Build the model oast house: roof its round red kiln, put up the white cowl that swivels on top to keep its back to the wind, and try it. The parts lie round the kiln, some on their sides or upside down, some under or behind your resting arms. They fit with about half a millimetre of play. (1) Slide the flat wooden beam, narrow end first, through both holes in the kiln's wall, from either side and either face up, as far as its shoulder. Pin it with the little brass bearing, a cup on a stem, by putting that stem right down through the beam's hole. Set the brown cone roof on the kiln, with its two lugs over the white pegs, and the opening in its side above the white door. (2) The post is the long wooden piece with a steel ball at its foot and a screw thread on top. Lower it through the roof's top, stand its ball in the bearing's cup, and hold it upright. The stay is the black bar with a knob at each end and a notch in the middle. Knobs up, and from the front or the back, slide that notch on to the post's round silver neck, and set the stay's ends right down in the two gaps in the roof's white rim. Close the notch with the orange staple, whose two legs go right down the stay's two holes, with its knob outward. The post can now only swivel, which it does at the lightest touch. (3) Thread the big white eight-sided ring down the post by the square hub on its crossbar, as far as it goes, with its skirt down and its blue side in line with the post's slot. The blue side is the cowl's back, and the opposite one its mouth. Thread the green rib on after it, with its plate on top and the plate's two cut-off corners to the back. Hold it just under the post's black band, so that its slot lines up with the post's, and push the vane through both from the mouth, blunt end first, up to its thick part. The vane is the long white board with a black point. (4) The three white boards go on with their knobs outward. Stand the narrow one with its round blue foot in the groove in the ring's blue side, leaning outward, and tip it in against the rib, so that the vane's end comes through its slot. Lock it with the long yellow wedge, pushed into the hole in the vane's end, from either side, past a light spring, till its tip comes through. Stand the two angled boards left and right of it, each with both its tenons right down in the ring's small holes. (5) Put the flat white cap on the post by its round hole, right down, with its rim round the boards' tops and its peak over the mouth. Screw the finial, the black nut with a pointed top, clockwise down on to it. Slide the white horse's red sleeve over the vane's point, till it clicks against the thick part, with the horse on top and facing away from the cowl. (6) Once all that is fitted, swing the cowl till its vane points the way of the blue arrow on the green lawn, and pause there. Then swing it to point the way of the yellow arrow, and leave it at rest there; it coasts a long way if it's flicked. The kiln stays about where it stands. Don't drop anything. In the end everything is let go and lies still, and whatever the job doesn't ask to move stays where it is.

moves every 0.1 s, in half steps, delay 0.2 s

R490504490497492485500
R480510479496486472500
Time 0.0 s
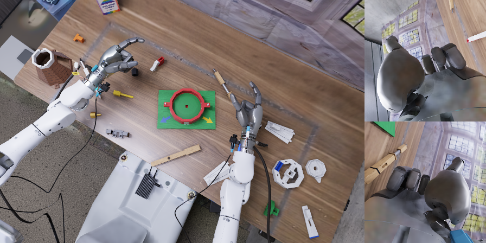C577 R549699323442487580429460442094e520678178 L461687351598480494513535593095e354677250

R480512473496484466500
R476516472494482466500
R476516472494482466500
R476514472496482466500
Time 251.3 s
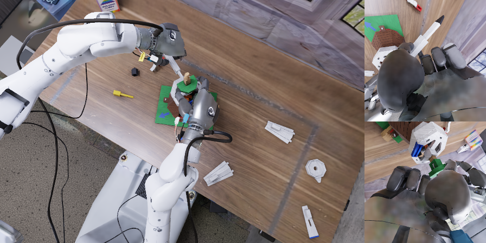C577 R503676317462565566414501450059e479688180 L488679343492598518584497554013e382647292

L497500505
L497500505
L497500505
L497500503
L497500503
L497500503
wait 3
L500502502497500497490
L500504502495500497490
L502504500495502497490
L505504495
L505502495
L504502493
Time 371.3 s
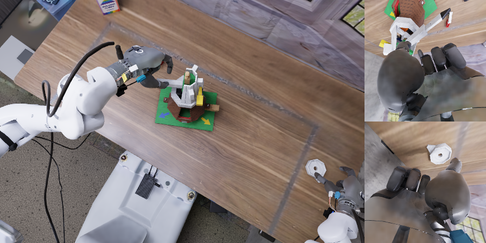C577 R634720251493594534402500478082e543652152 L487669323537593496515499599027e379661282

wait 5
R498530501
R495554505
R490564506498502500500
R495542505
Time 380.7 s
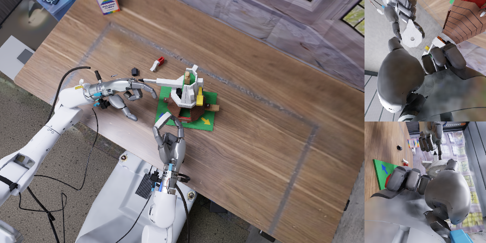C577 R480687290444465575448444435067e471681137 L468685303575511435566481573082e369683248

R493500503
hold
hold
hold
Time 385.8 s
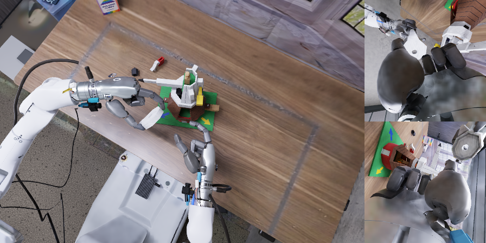C577 R502676285428505570434464434045e499677132 L476663291565554446569487571067e354679245

R526468537498496481500 L505472503511500513490e491480539
R526472537498496483488 L507474504512502511490e494478542
R530478548496496483487 L508480510512500517490
R539468560497496477495 L512468511516500518490
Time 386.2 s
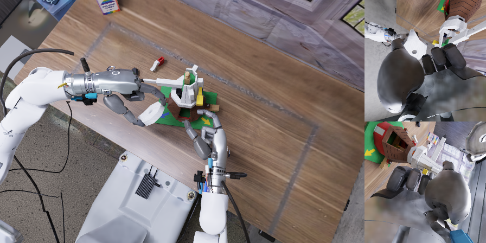C577 R508671292428516567432470433036e509678141 L476658292560564451570489571067e354675253

R525478543498496483500e555488548 L509476504512500511490
R525478543497496485493e554484550 L511478507513500513490
R530480550494496482492 L513482513514500518490
R537472560495494478500 L517472516516500518490
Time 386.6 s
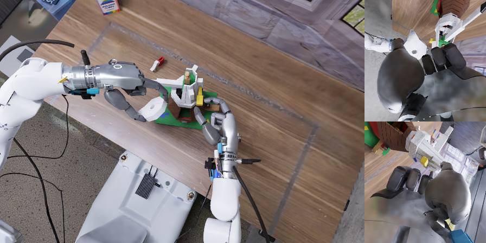C577 R514667301429526565430478432026e519676152 L478654294552574457570491570067e355670262

R525478543498496483500 L512480509511500513490
R527480543497498485500 L516484512511500513490
R527484551494496482500 L518488519512500517490
R537474564495496478500 L522482521516500520490
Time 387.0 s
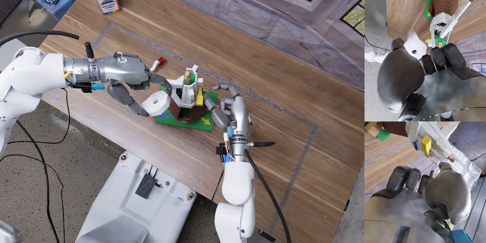C577 R521662312431538562429485431022e530671164 L481650298543584466571492570067e359663274

R525478545497496485500 L515484514511500513490
R508490518 L524486522514500518490e523436559
R499502504 L532490538520498527490e540410577
R498506500 L543486553527498533490
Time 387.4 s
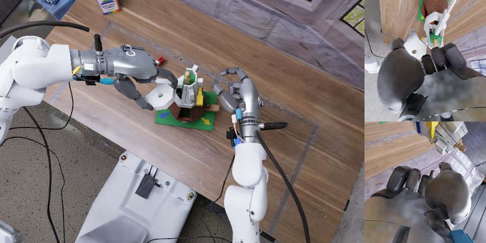C577 R525659319433544560430490430022e535667171 L484649302534590473571494570067e365654283

R500504500 L547490552525498533490
R500504500 L549498546520498527490
R500504500 L544504539515500522490e549420538
L536508531512500517490e534426530
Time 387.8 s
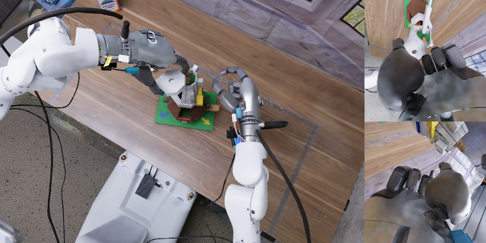C577 R525659319433545560430489430022e535667172 L493647314513599491570497571067e376637296

L523506534511498515490
L514504520506500510490
L512510511504500507490
L510514510503500505490e504472507
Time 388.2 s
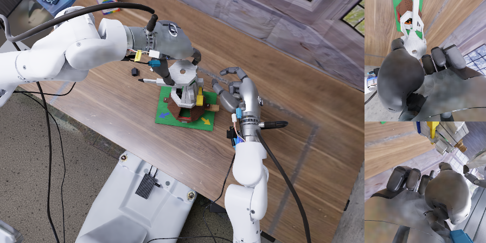C577 R525659319433545560430489430022e535667172 L497648319506600496570499571067e381628300

L509516506501500504490e500468508
L503512513505498505490
L506512512
L508512508501500504490
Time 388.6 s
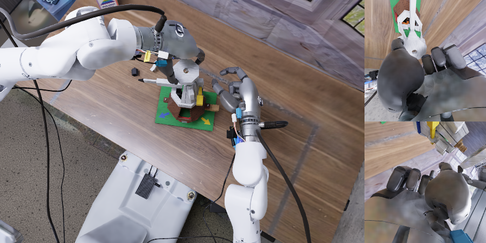C577 R525659319433545560430489430022e535667172 L499650320503600499570499572067e383625301

L508512508e505482503
L505508505e501478504
L499504504
hold
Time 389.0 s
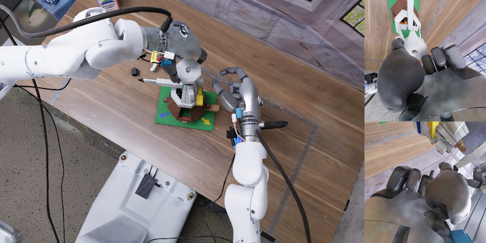C577 R525659319433545560430489430022e535667172 L501652322501600499570500571067e384623301

hold
hold
L498506501502500500490
L498512501
L498514500
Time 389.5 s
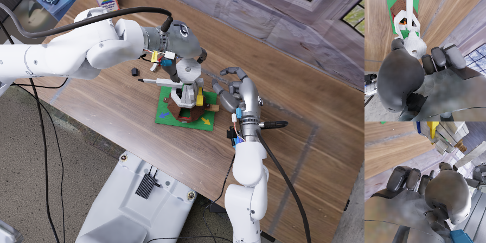C577 R525659319433545560430489430022e535667172 L500653322501600500570499572067e383622301

L496516499500500498490
L498516500
L498516500e492496500
L498512500e496492501
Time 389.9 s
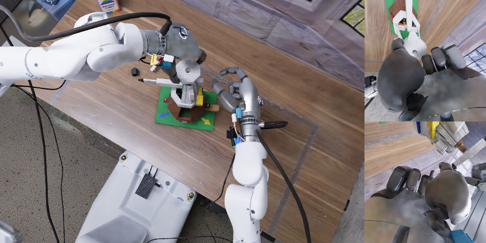C577 R525659319433545560430489430022e535667172 L500655322502600501570498571067e382622301

L498508501
L500508502
L500508500
L500510500
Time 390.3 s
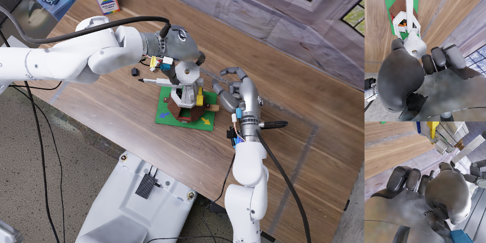C577 R525659319433545560430489430022e535667172 L500657322502600501570498571067e381622301

L498516500
L498518500
L498518500
L500518498
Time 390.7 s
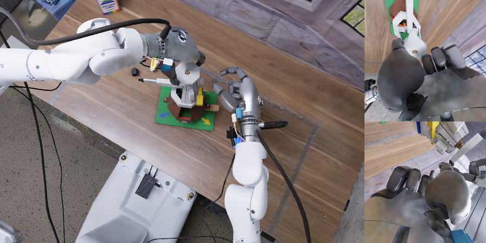C577 R525659319433545560430489430022e535667172 L500658322502600501570498571067e381623301

L500518498
L500516498
L500514500
L498512500
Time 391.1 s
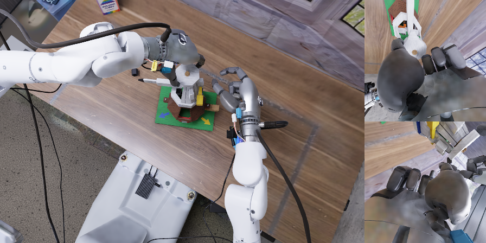C577 R525659319433545560430489430022e535667172 L500661322502600501570498571067e381624300

L498510500
L500508500
L500508500
L500508500
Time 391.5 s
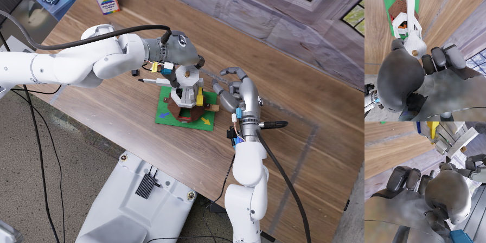C577 R525659319433545560430489430022e535667172 L500662322502600501570498572067e380625300

L500508498
L498506500
L498504500
L498504500
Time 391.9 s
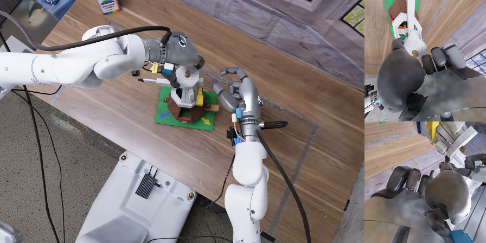C577 R525659319433545560430489430022e535667172 L500663322502600501570497572067e380625300

L500504498
L500504498
L499504498
L500500500
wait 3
L500500498500500500518
L500500498500500500518
L500500500500500500516
hold
hold
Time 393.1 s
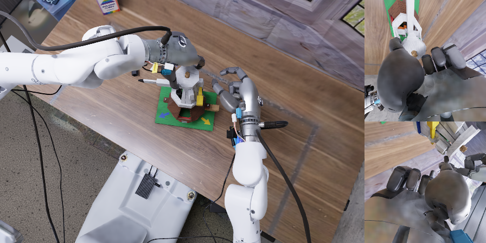C577 R525659319433545560430489430022e535667172 L500663322502600501570498572079e380625300

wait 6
L498476500
L498452500
L476444513504502501500
L455452525508506502500
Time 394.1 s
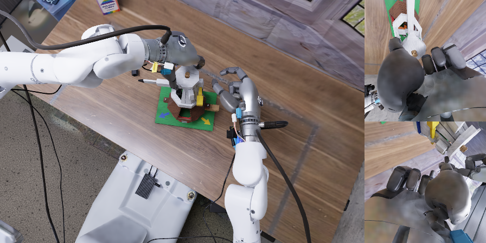C577 R525659319433545560430489430022e535667172 L500660322502600500570499572079e379624300

L451468528506504501500
L446488531508506502500
L437504531509508504500
L428514535509508506500
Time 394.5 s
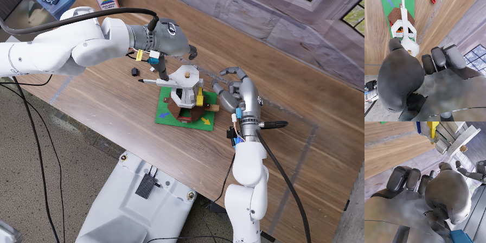C577 R525659319433545560430489430022e535667172 L491653326501600505573496568079e372620300

L451512524505506503500
L453518524507506504496
L448528523511510507500
L436536530512510509500
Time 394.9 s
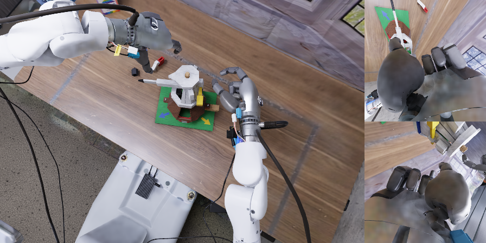C577 R525659319433545560430489430022e535667172 L481656331499599511577494563079e362619297

L454526520507508506500
L457534519507508506494
L452544522511512507494
L441556523512512509500
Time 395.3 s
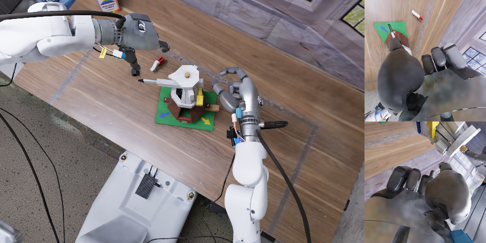C577 R525659319433545560430489430022e535667172 L472660336496598519582492557074e354619294

L460542515506508508500
L464546512506508508493
L466554515513514507493
L455570516512514509500
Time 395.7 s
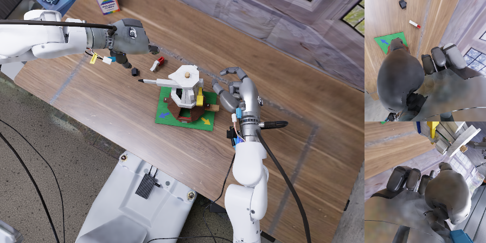C577 R525659319433545560430489430022e535667172 L464668340494596527586492550067e348620291

L465552508506508508500
L472554508506508508494
L475562509513514507494e487524485
L468580507512514509500e486530482
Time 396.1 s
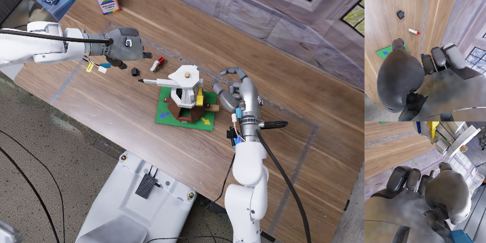C577 R525659319433545560430489430022e535667172 L458678343492593536591492542061e345622288

L475558500507508506500
L479554501507508506493
L480562506511512507493
L475580502510514509500
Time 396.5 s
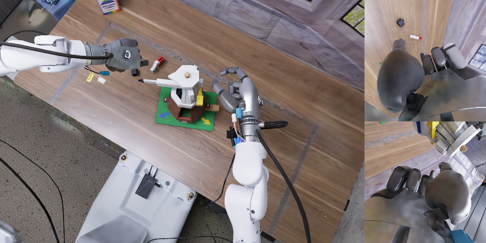C577 R525659319433545560430489430022e535667172 L454689345492589545594492533054e343625286

L480560497506510508500
L482560498506510508496
L485566503511512507500
L480580497510512509500
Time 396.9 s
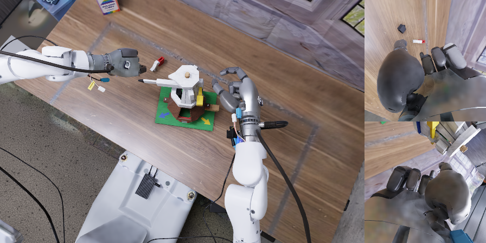C577 R525659319433545560430489430022e535667172 L451701347492584553597494524049e342628284

L485562494504508507500
L491550496503506505500e502528492
L494542501507508504500e502528492
L493542496505506503500
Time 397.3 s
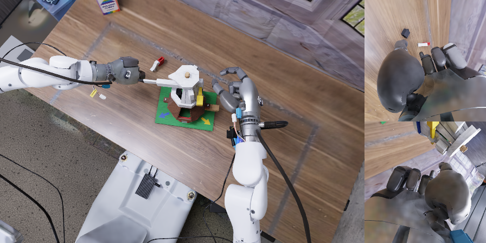C577 R525659319433545560430489430022e535667172 L448712347492580559599497517047e342632283

L493534496503504503500
L496526499501504502500
L497524497501504502500
L496522499
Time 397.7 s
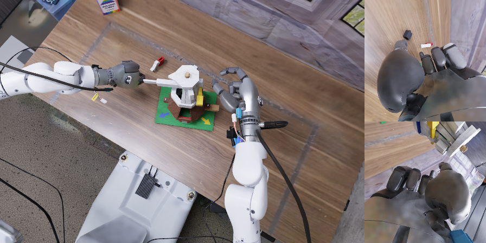C577 R525659319433545560430489430022e535667172 L447719347493578562599498513047e343635282

L497520497501502502500
L496518499503504503500
L496518499
L496516499
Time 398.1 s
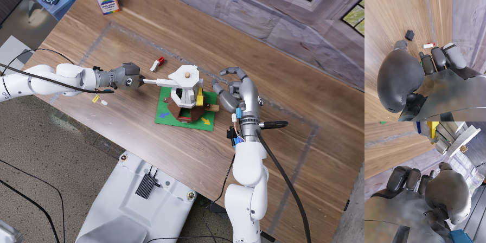C577 R525659319433545560430489430022e535667172 L447722347494577564599500510047e343636282

L499510498
L500504498
hold
hold
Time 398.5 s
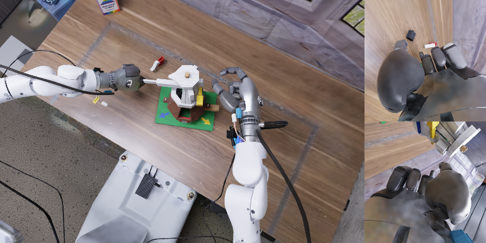C577 R525659319433545560430489430022e535667172 L447724348494576564600500510047e345638282

hold
L495522519500498500500
L496540536500496500500
L493544537
L497532524500496502500
L497524520
L500520518
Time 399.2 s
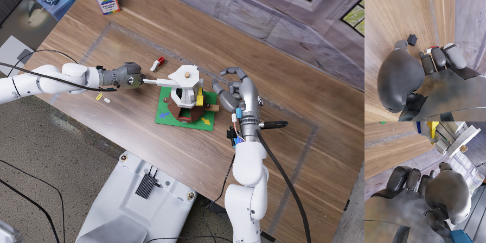C577 R525659319433545560430489430022e535667172 L446731353492576564599500512047e347641283

L498518518
L498514516
L501510515
L501508513
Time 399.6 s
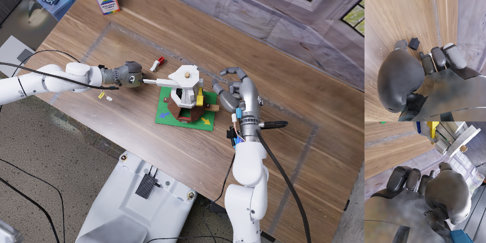C577 R525659319433545560430489430022e535667172 L445735356491576564599501513047e350643284

L501508513
L499510512
L500508510
L500502508500500500460
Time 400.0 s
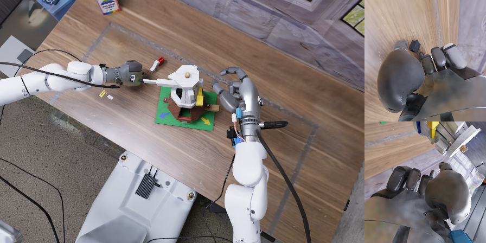C577 R525659319433545560430489430022e535667172 L445737358492576564599501513047e352644284

L501498504500500500460
L501496502500500500478
L500498500500500500478
L500498500500500500478
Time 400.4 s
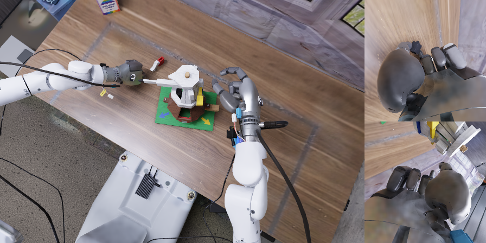C577 R525659319433545560430489430022e535667172 L445738359491576564599501513025e352644285

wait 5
R485480494492490490500 L503470495504500501490
R468458486484480480500 L507442489506500499490
R466446488487480476500 L521436470515504499490
R469458493491482477500 L527448455522506503490
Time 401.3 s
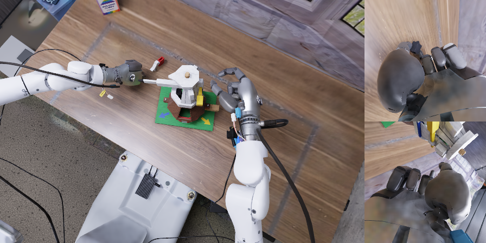C577 R522657318433553552434488426022e538663173 L446733357491575565599501513025e350643284

R471476493490484481500 L531466437522508503490
R473480492488484483500 L530470431522508503490
R473482492488482481500 L530470431522508503490
R475482492490484481500 L530472433520508503490
